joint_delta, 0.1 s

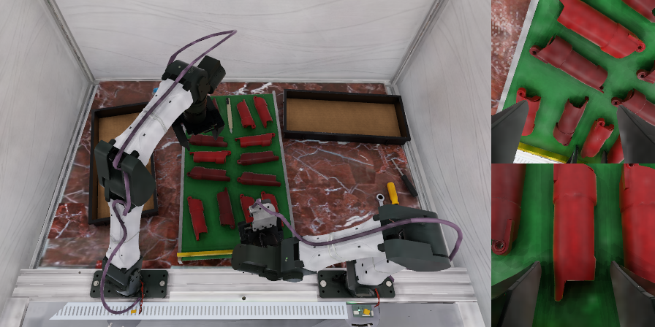R joints 87 83 35 -12 57 55, 140 -36 60, 85 23 -47, 27 -96 1, 60. L joints -29 119 125 -88 -12 -56, 352 120 183, 20 11 -97, 47 -88 -1, 74. Camera -182 6 952, 51 -1 -86, 0 -100 1

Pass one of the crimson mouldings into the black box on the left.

R497500498510496496499 L500500500500500500499
